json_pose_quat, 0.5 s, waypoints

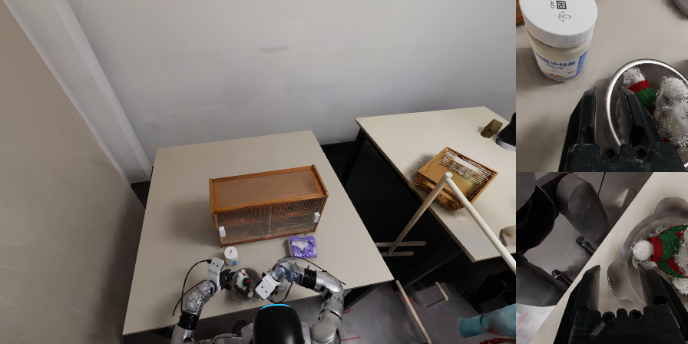R 190 34 68, -29 52 -81, 65 73 23, 35. L 282 150 67, 61 -55 -57, -51 -82 25, 19. Camera -65 49 1066, 68 -3 -74, -5 -100 -1
{"right": {"position": [0.190, 0.034, 0.068], "rotation": [0.232, -0.306, -0.900, -0.208], "gripper": 0.035}, "left": {"position": [0.282, 0.150, 0.067], "rotation": [0.232, 0.867, -0.186, 0.399], "gripper": 0.019}}

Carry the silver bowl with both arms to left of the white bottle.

{"right": {"position": [0.193, 0.038, 0.034], "rotation": [0.226, -0.304, -0.903, -0.204]}, "left": {"position": [0.277, 0.142, 0.035], "rotation": [0.232, 0.865, -0.191, 0.402], "gripper": 0.018}}
